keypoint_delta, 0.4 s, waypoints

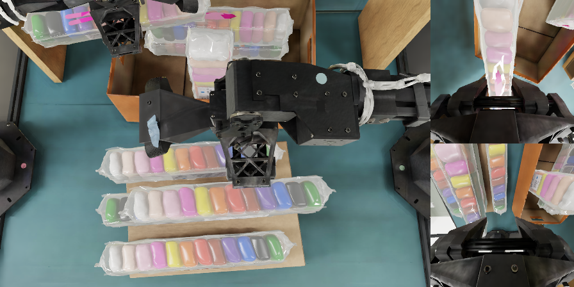R 42 518 150, 8 99 8, -4 -8 100, 64. L -163 556 377, -11 92 37, 18 38 -91, 39. Camera 795, -1 96 27, 100 1 0

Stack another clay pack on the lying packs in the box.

R450517440515495483507506492 L601521565507484544529513473
